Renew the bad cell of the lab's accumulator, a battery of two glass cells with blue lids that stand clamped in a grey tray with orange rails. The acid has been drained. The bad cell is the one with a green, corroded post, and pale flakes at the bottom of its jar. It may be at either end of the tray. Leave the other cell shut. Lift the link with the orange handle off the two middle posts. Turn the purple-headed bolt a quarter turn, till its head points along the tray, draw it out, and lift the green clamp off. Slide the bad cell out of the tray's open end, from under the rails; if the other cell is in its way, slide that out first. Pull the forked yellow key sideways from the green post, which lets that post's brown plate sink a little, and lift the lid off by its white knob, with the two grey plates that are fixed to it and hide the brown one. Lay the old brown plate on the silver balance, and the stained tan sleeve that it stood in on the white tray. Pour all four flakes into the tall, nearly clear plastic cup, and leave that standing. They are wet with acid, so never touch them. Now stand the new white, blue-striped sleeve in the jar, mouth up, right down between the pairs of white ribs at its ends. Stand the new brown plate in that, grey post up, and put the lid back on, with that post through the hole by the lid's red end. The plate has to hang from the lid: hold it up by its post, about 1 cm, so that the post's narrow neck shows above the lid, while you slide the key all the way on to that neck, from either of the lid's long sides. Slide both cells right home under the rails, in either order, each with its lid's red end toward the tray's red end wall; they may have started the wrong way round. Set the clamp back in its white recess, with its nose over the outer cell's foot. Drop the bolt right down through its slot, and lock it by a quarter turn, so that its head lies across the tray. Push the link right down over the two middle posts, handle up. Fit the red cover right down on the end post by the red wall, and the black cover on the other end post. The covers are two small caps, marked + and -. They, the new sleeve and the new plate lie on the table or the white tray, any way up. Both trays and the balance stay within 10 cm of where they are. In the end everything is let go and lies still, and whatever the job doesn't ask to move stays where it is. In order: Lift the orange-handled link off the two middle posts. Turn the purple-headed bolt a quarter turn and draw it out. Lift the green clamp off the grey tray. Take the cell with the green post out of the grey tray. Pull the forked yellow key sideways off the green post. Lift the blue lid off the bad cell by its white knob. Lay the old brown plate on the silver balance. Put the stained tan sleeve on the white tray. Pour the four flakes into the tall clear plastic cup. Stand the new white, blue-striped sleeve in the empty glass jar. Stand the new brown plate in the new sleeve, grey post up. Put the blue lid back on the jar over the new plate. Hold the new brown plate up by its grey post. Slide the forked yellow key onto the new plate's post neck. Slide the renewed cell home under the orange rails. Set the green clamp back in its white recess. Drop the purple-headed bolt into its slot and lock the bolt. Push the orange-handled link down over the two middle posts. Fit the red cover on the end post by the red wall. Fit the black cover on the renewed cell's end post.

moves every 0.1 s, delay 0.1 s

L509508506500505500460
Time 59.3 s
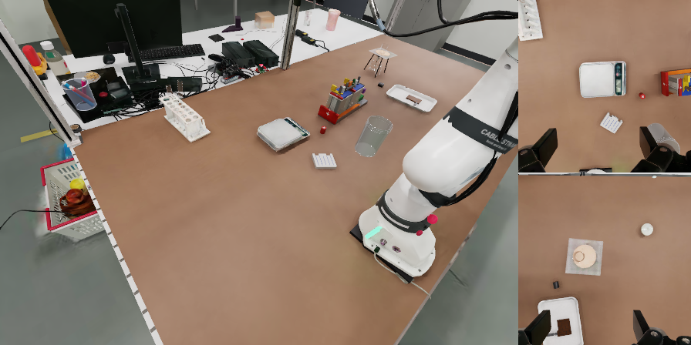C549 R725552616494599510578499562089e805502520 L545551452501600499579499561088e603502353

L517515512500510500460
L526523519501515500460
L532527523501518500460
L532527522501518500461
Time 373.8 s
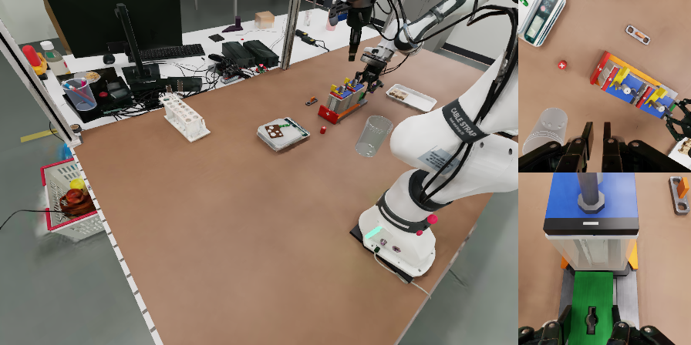C549 R648660526467588466432502573045e758530525 L601594477521597510525485596015e608502355

R498499501
hold
hold
hold
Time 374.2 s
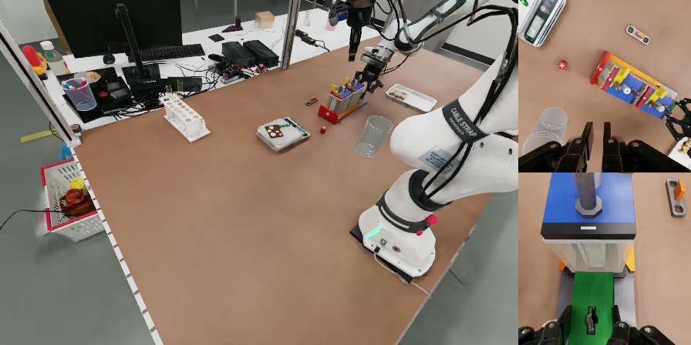C549 R647660526466588467432501573045e758530525 L601594477521597510525485596015e608502355

hold
hold
hold
R502500501
R502500501
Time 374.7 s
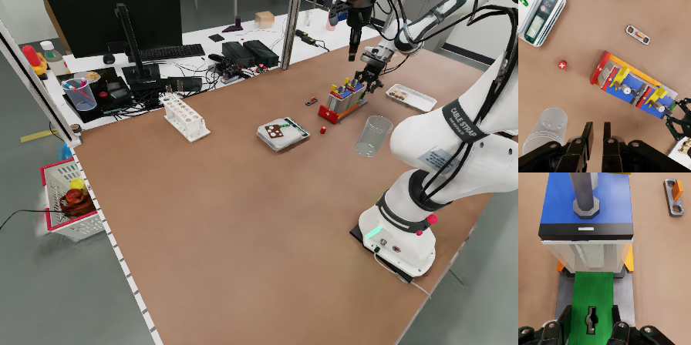C549 R647660526466588468433501574045e757530524 L601594477521597510525485596015e608502355

R502500500
R502499500
R502499500
R501501500
R501503499500499500490
R500505499
R500506499499498500490
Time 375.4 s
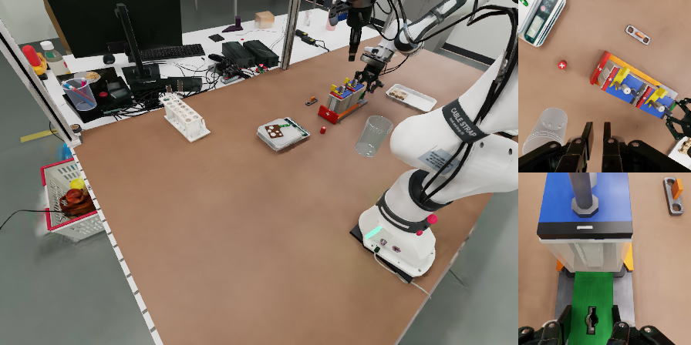C549 R647660526466588468433501574045e757530524 L601594477521597510525485596015e608502355

R499507499
R498507500
R496506500
R495505500
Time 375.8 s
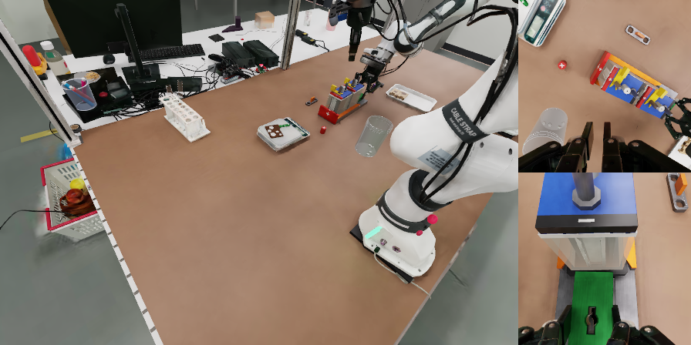C549 R648662526467589468433502574045e757530524 L601594477521597510525485596015e608502355

R494505500
R493506500
R492506500
R492506500
R493506500
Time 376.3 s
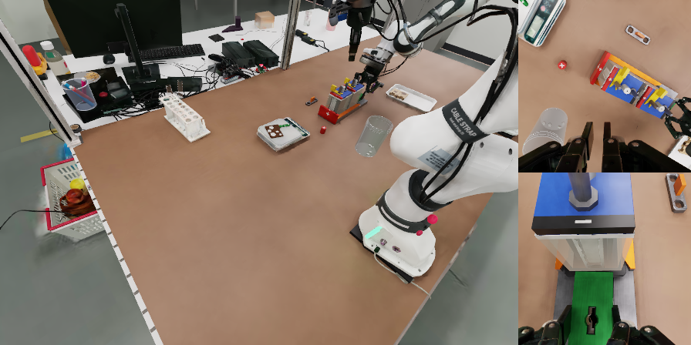C549 R647662526466588468433502574045e757531525 L601594477521597510525485596015e608502355

R494506500
R495505500
R495505500
R495505500
R495505500
R495505500
R495505501
R495505501
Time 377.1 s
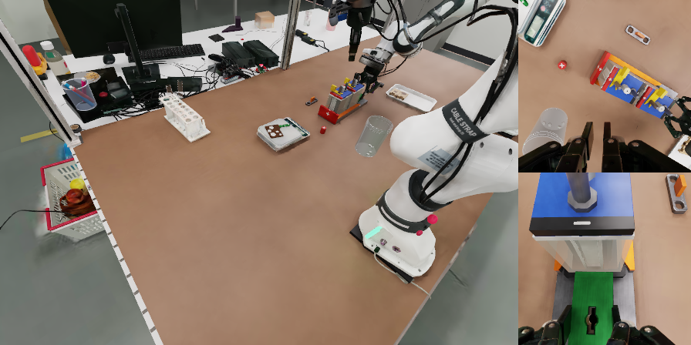C549 R647662526466588468433501574045e756531525 L601594477521597510525485596015e608502355

R495504501
R496502501
R496502501
R497502501
R498502500
R499503500
R500503500499498502490
R501503500
R502503499
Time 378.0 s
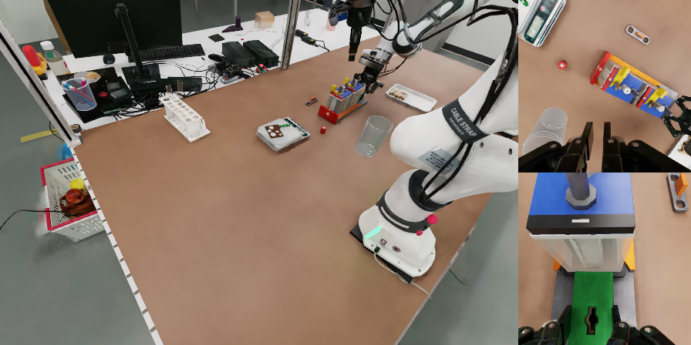C549 R647663526466588467432501574045e756532525 L601594477521597510525485596015e608502355

R502503499
R502503499
R502503499
R502503499
R502503499
R502503499
R502503499
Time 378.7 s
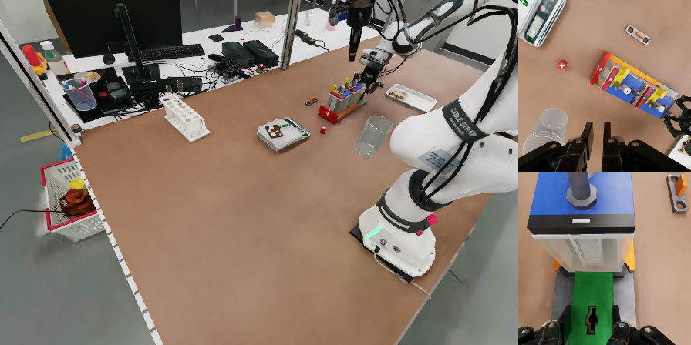C549 R647663526466588467432501573045e756532525 L601594477521597510525485596015e608502355

R502503499
R502503499
R502503499
R502503499
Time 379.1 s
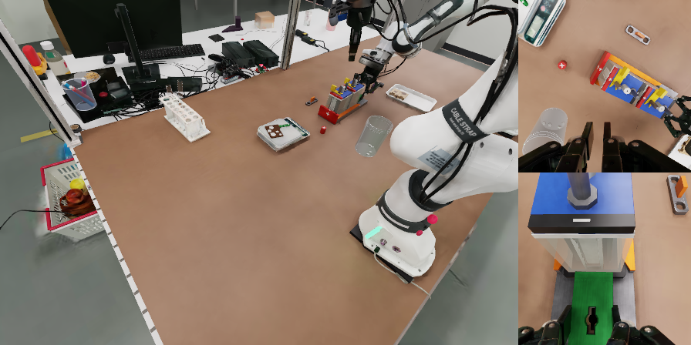C549 R647663526466588466432501573045e756532525 L601594477521597510525485596015e608502355

R502503499
R502503499
R502503499
R502503499500500500521
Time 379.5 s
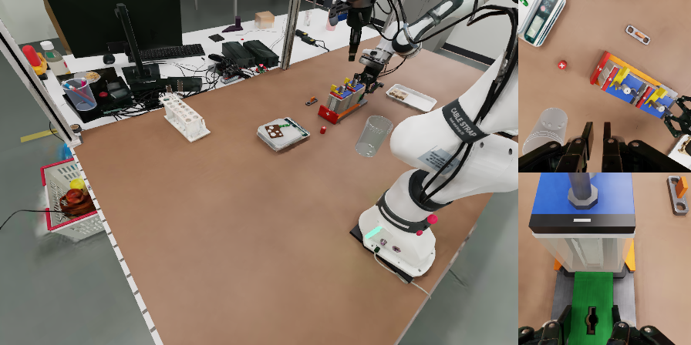C549 R647663526466588466432501573045e756532526 L601594477521597510525485596015e608502355

R502503499500500500521
R503503499500500500521
R502502499500500500515
R502500500500499501506
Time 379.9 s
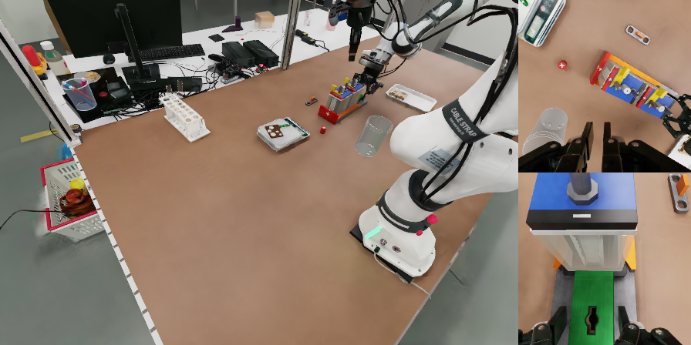C549 R647664526466588466432501573066e756532526 L601594477521597510525485596015e608502355

R501497500
R502497500
R502497500
R502497500
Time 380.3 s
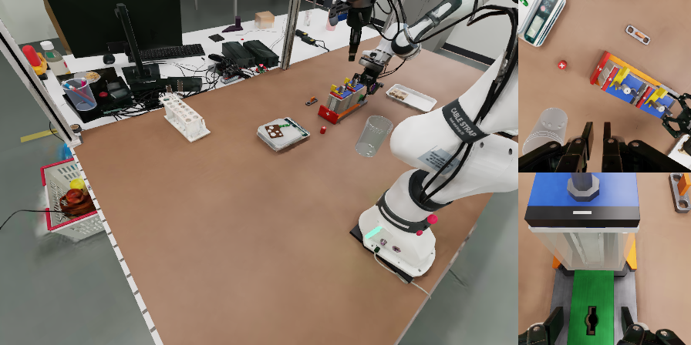C549 R647664526465588466431501573066e756532526 L601594477521597510525485596015e608502355

R502497499
R502497499
R502497499
R504488502
R507479504
R510468507500502498500
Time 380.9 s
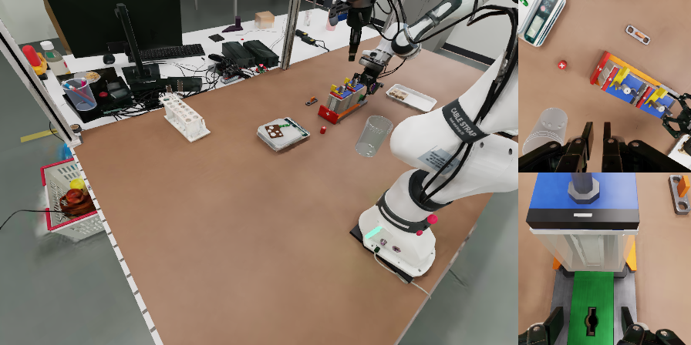C549 R646663526465587466431500573066e757531526 L601594477521597510525485596015e608502355

R514458507500503497500
R520459506500508493469
R525463506501512489469
R527473505503517486472
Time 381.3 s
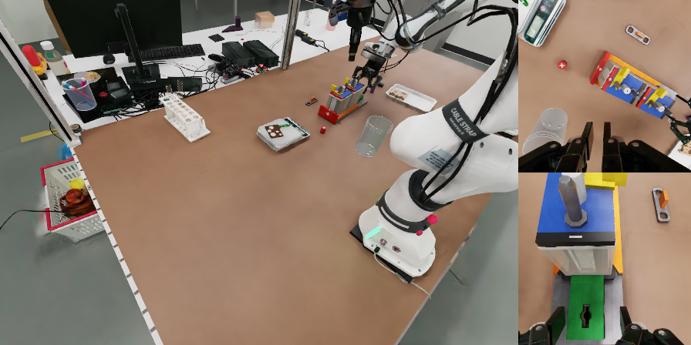C549 R646653529463587468436501577053e760527524 L601594477521597510525485596015e608502355

R528480504504521483481
R527485502505524483491
R527486503505525483500
R526486505505526484500
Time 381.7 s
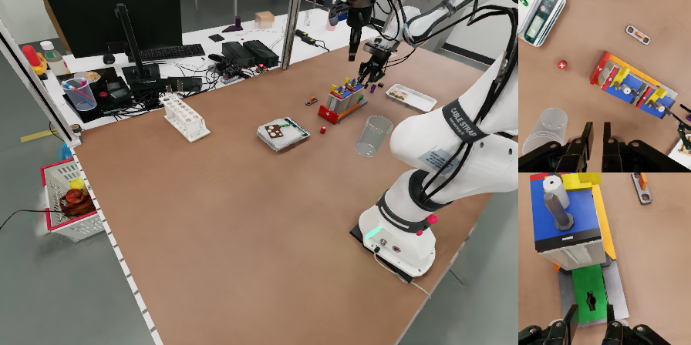C549 R650649530469593478455506589035e763522518 L601594477521597510525485596015e608502355

R526485507506527485500
R526485508507527486500
R526484508507528487500
R526484507507528488500
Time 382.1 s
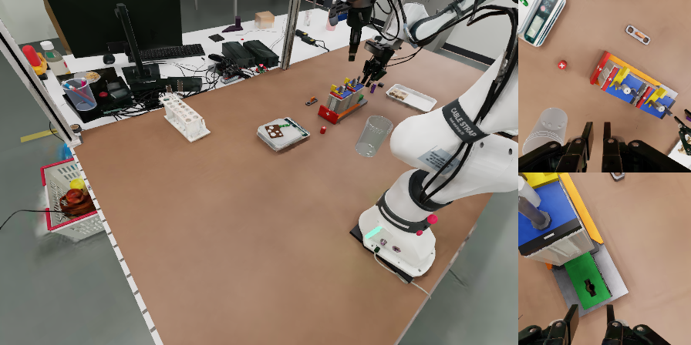C549 R654647532476597490479505598035e764520511 L601594477521597510525485596015e608502355

R526484508508529489500
R526484508509529490500
R526483508509529491500
R525483508509529492500
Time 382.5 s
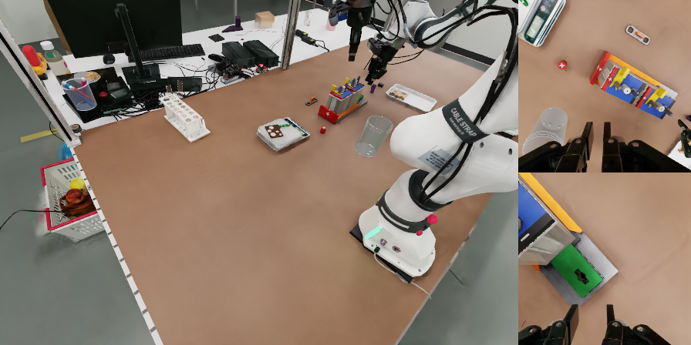C549 R657644533483598502506499600035e765518505 L601594477521597510525485596015e608502355

R525483509510529493500
R525483511511530494500
R525483511511530495500
R524484510512530496500
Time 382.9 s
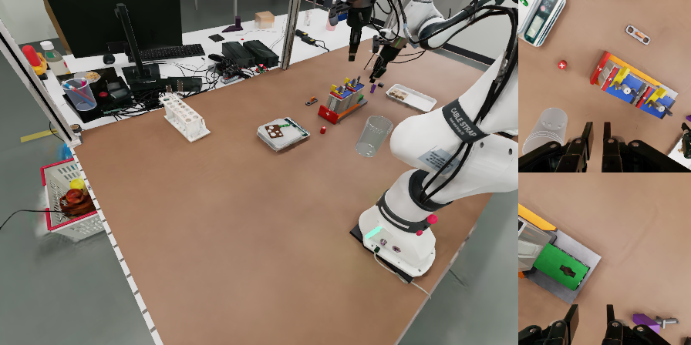C549 R661642535489598514533490594035e767517500 L601594477521597510525485596015e608502355

R524485510512530497500
R522489509513529498500
R520493509514529498500
R517498509515529499500
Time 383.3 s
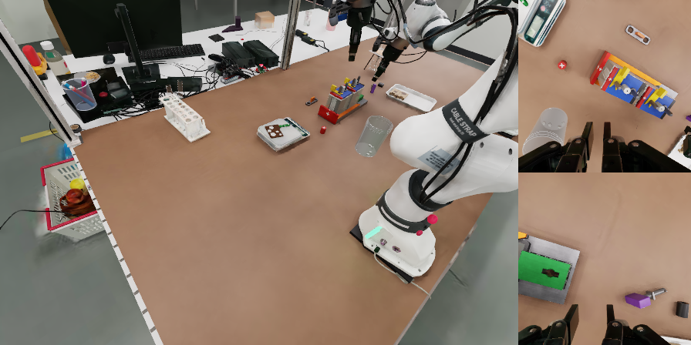C549 R665640535496597525556481581035e767517496 L601594477521597510525485596015e608502355

R514503510516529500500e494508483
R511505511517529501500e491511481
R508505513518529502500
R505504514519528503500
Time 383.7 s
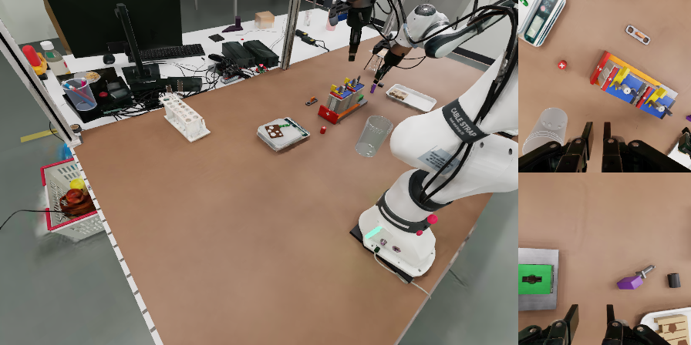C549 R669644535503594535575475560035e766519491 L601594477521597510525485596015e608502355

R503502514520528504500
R502501513521527505500
R502500513521527506500
R501499513522526507500
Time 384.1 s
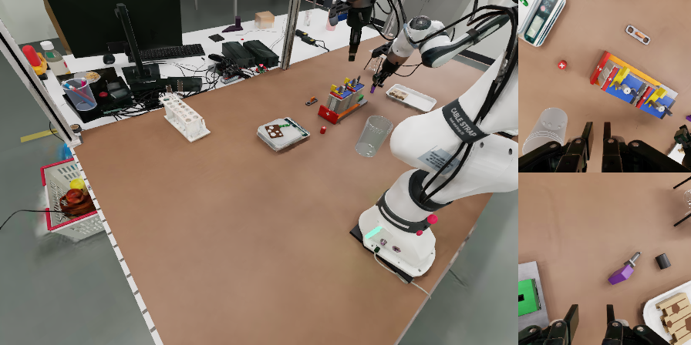C549 R670648535509589544588472539035e763524485 L601594477521597510525485596015e608502355

R501499514523525507500
R501498514523525508500
R500497514524524509500
R500496514525523510500
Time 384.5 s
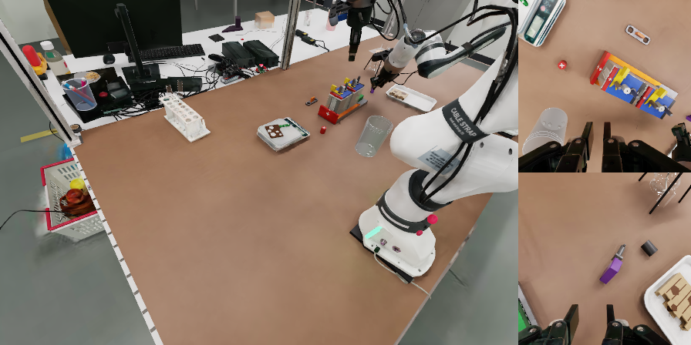C549 R672652536516582554596473513035e759530477 L601594477521597510525485596015e608502355

R499495513525523511500
R499495512525522512500
R498495511525522513500
R499496514524519512500
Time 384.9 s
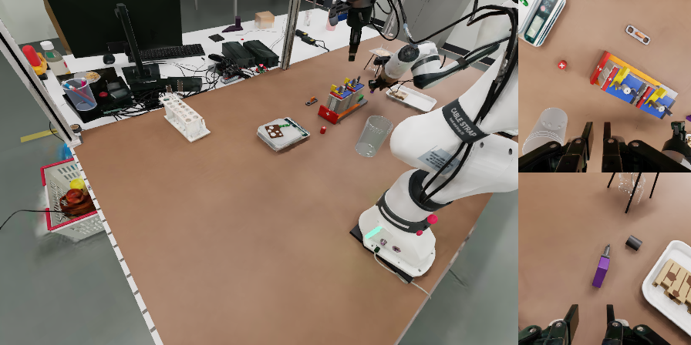C549 R674656538522572566598484485035e756540469 L601594477521597510525485596015e608502355

R500497515521516511500
R499495515517513509500
R499493514513510507500
R499490513510508505500
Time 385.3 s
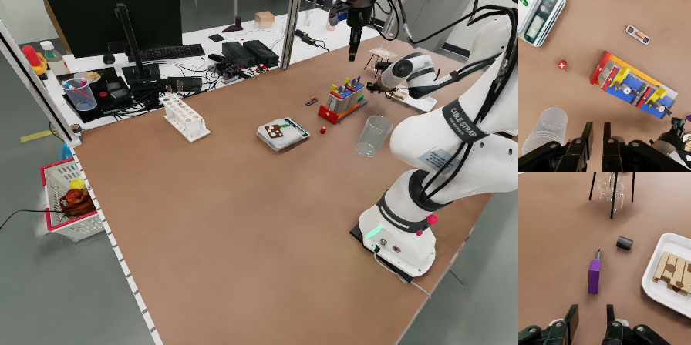C549 R675660540524565572596493474035e754547465 L601594477521597510525485596015e608502355

R499489511508506504500
R499488510507505504500
R499489509507505504500
R499490509506505504500
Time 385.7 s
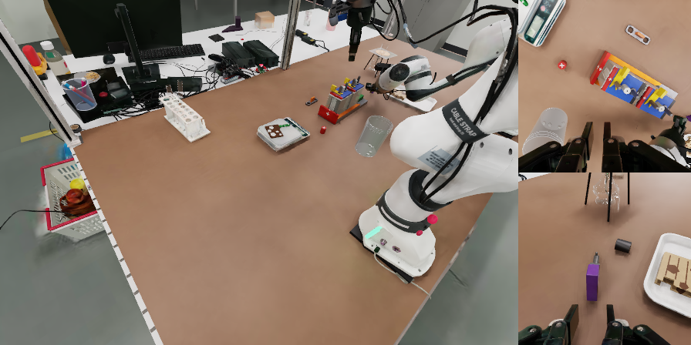C549 R676661543526562574595496470035e753550464 L601594477521597510525485596015e608502355

R498490508506504503500
R497489507505504503500
R496487505505503503500
R495486504504503503500
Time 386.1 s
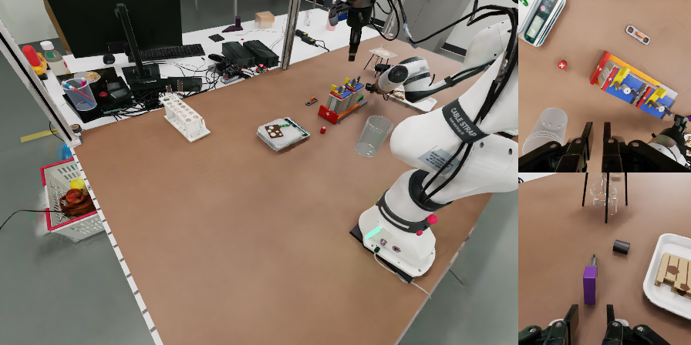C549 R677662545527561575595496469035e753551464 L601594477521597510525485596015e608502355

R494486503504503504500
R494486503504503504500
R494486503504503503500
R495486503504503503500
R495486503504503503500
R495486503504503503500
R495486503504503503500
R495486503504503503500
R496488503504502502500
R499491501503502501500
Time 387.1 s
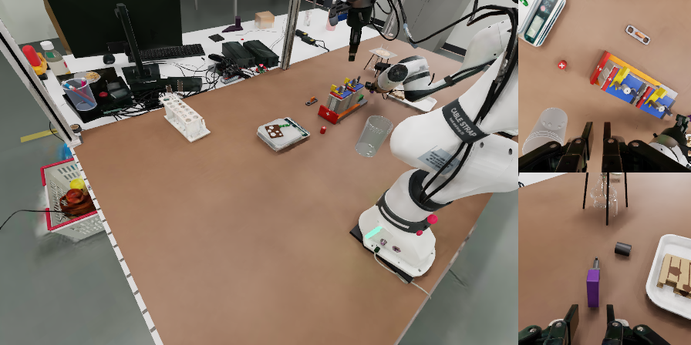C549 R675660546526560575595499468035e753551464 L601594477521597510525485596015e608502355

R500495500
R502497500
R502497500
R502497500
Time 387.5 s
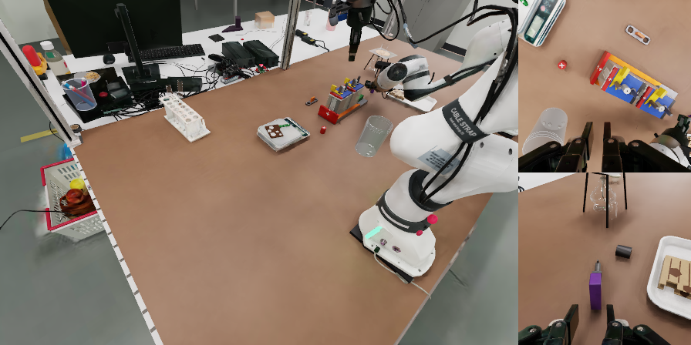C549 R675660546527560576594500467035e753551464 L601594477521597510525485596015e608502355

R502497500
R501497500
R501497500
R501498500
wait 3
R501501504
R501504508
R503508513
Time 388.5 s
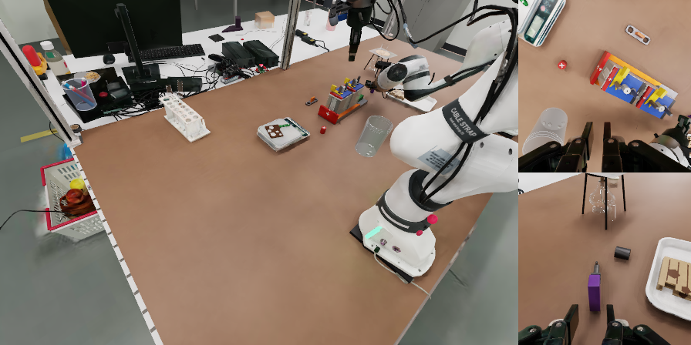C549 R675659546527559576594500466035e753552463 L601594477521597510525485596015e608502355

R503510516
R503510514
R502511513
R501510512498498502500
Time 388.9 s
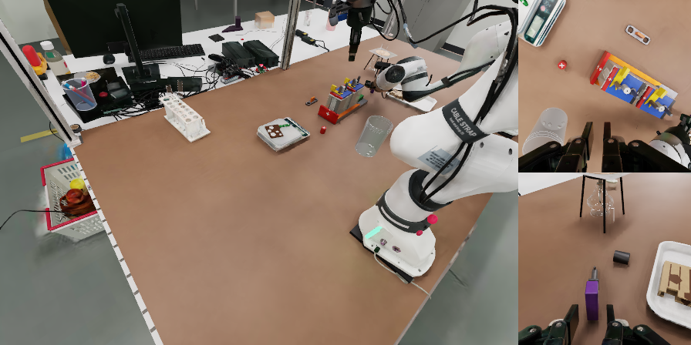C549 R677661549529557577594499465035e752553464 L601594477521597510525485596015e608502355

R501510511498498502500
R501509509498498502500
R501509509498498501500
R501509509498498501500
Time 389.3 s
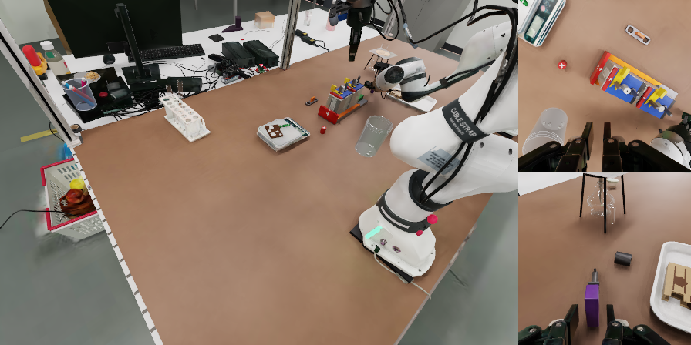C549 R677662552528557577594500466035e751554464 L601594477521597510525485596015e608502355

R501508508498498502500
R501508508498498502500
R502507508498498502500
R502506506498499501500
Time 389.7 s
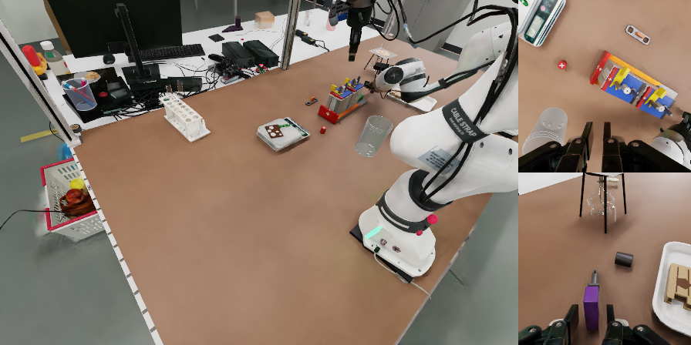C549 R678663553528557577594500466035e751555464 L601594477521597510525485596015e608502355

R501505505498499501500
R500505504497498501500
R500505503497498501500
R499505503497498501500
R500505503497498501500
R500505503497498501500
R500505503497498501500
R500505503497498501500
R499504503497498501500
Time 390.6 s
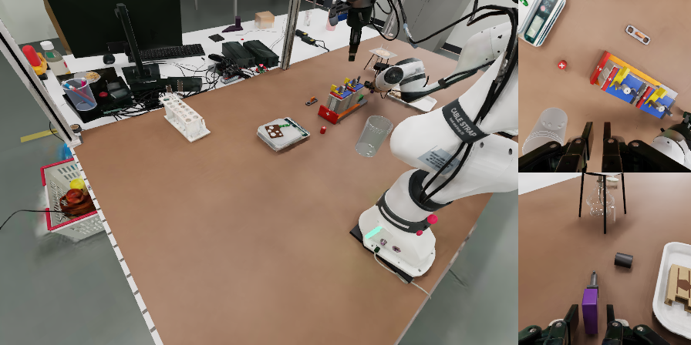C549 R678663554528557577594500466035e751555464 L601594477521597510525485596015e608502355

R500503502
R501502501
hold
R501501498
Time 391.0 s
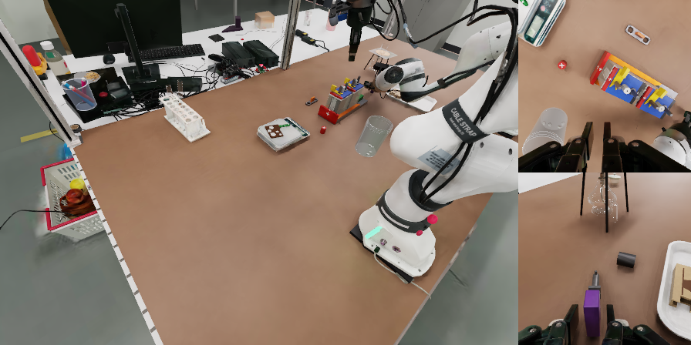C549 R678664555527558577594501467035e751555465 L601594477521597510525485596015e608502355

R501500498
R501500498
R501500498
R501500498
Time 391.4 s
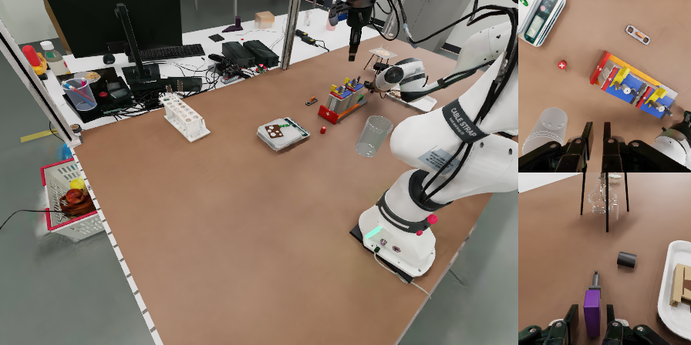C549 R678665555526558577594501467035e751555465 L601594477521597510525485596015e608502355

R501500498
R501500498
R501500498
R501500498
R501499498
R501499498
hold
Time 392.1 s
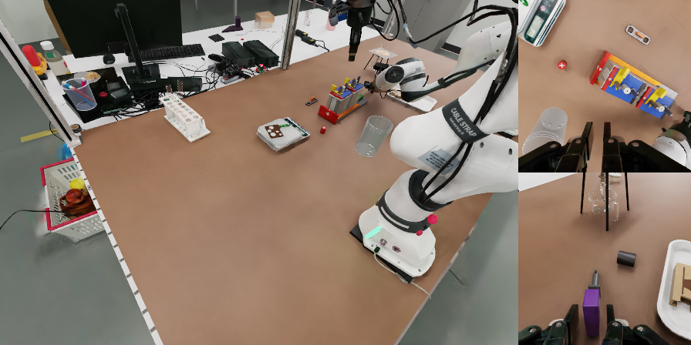C549 R678665554526559576594501467035e751554465 L601594477521597510525485596015e608502355

hold
hold
hold
hold
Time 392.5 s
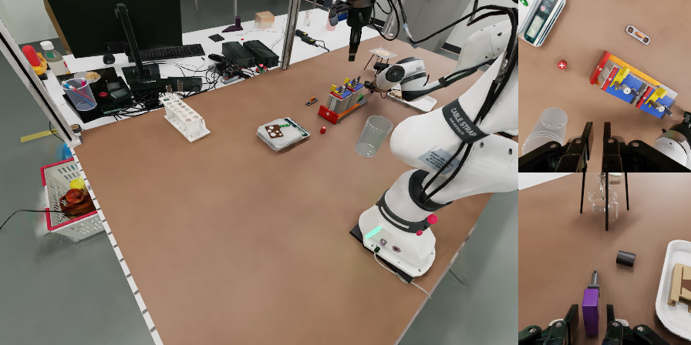C549 R678664554526559576594500467035e751553465 L601594477521597510525485596015e608502355

hold
hold
hold
R501500499501500500465
R502500499501500500465
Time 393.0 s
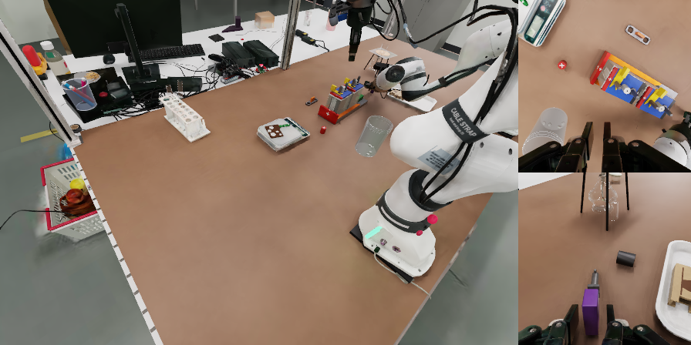C549 R678664554526559576595500467032e751553465 L601594477521597510525485596015e608502355

R504491498501500500468
R505482498501501501477
R502472495498501502484
R499464493497501504484
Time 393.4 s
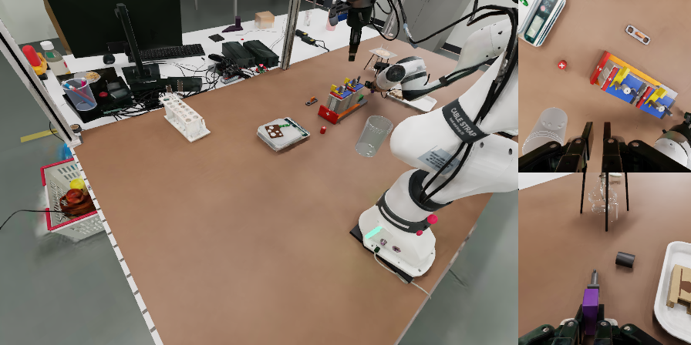C549 R678663554526560576595500467016e752550466 L601594477521597510525485596015e608502355

R493464488492502508484
R489467484488504511490
R486474482484505513490
R485480480480506515490
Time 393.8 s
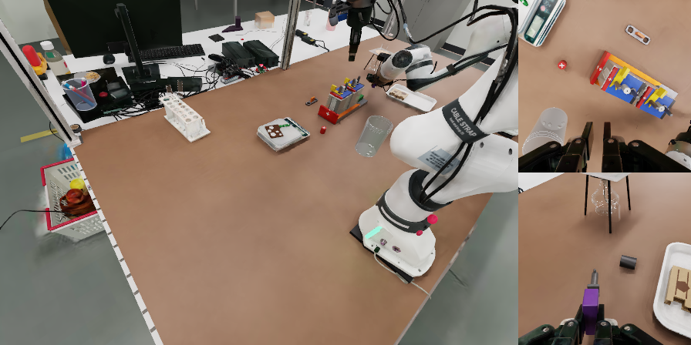C549 R674653550521569569594506466016e755541469 L601594477521597510525485596015e608502355

R484482482478507516490
R484483483476508516490
R483484482475508516490
R482484480475508516490
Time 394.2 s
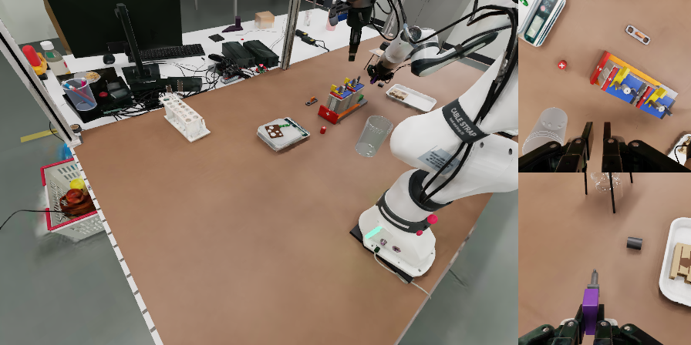C549 R668647547512584553590514458016e759531477 L601594477521597510525485596015e608502355

R482485478474508515490
R482486476474509514490
R482487475474509514490
R482487475474509513490
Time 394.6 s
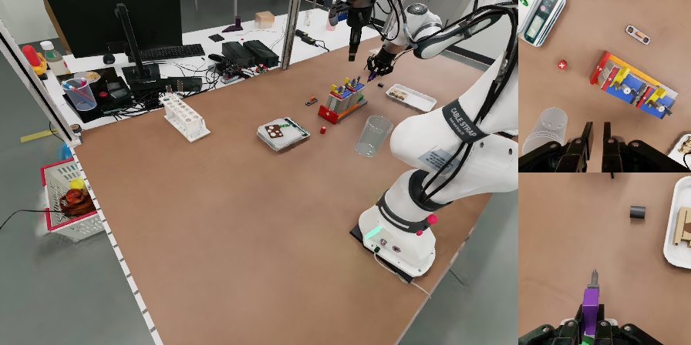C549 R662642543502594533585516449016e762524486 L601594477521597510525485596015e608502355

R482488475474509513490
R481488475474509512490
R481489475474509511490
R480489475474509511490
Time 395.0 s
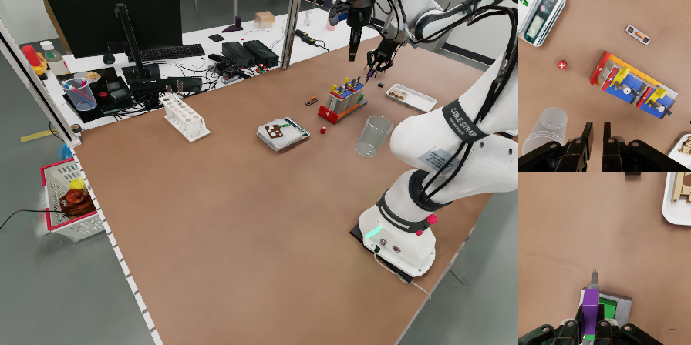C549 R655635536488599506577513437016e765519495 L601594477521597510525485596015e608502355

R479491476474508510490
R478492477474508509490
R480502479477507507490
R484511481480506504490
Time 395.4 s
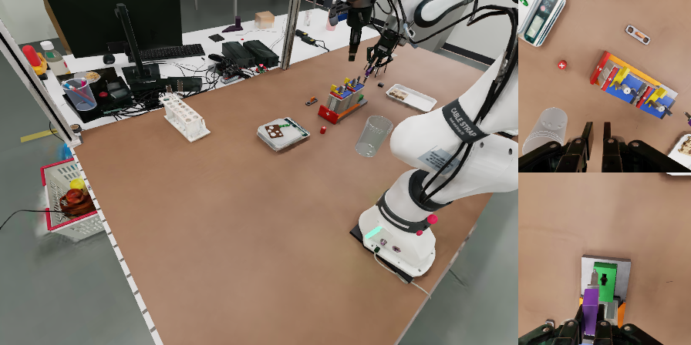C549 R649630531475595484571507430016e767517501 L601594477521597510525485596015e608502355

R489519484486504501490
R492524487490502499490
R493526489493501498490
R494528491495501498490
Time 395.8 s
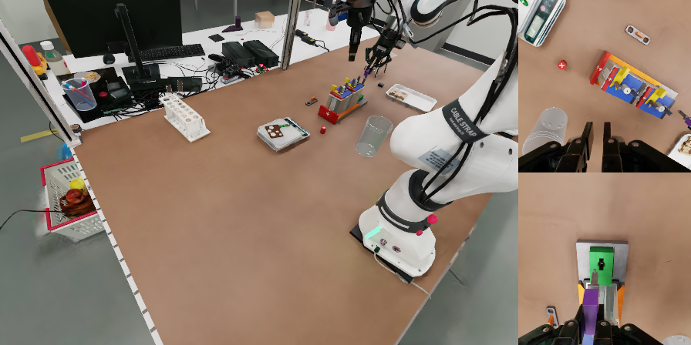C549 R648631529471593476569503428016e766517504 L601594477521597510525485596015e608502355

R494526493495501498490
R493525495496502498490
R493525496496502498490
R493525497497502498490
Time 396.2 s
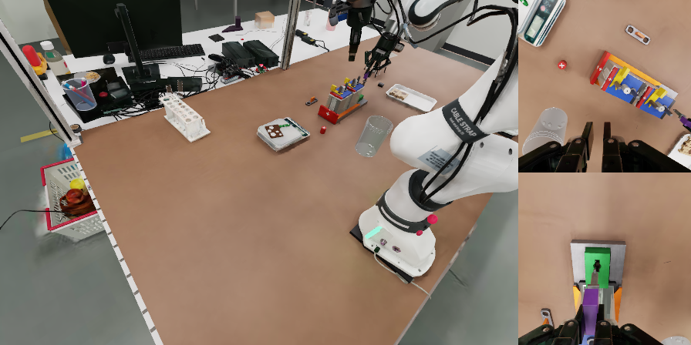C549 R648634528472593475569501428016e765518504 L601594477521597510525485596015e608502355

R492522497497502499490
R492520497497502499490
R492518497497502499490
R492517497498502499490
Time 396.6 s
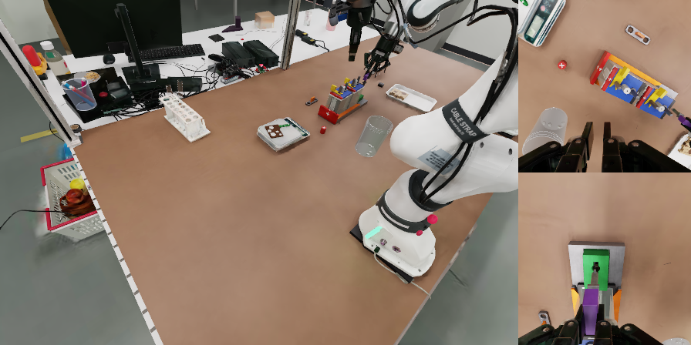C549 R648636528472592474569501428016e764519504 L601594477521597510525485596015e608502355

R492517497498502499490
R492517497498502499490
R492517498498502499490
R492517498498502499490
R494517498
R495515498
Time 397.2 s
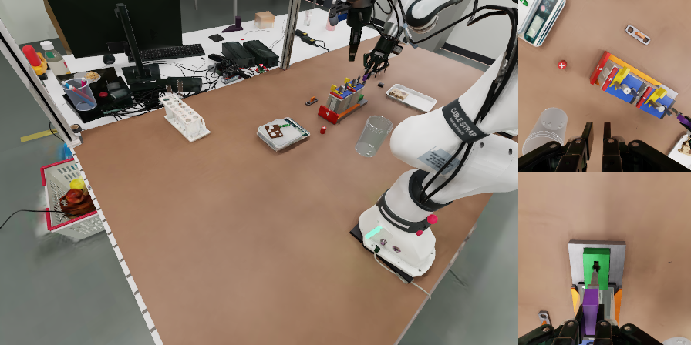C549 R647637528472592474569500428016e764520504 L601594477521597510525485596015e608502355

R495513498
R495512498
R495512498
R496512498
R496512498
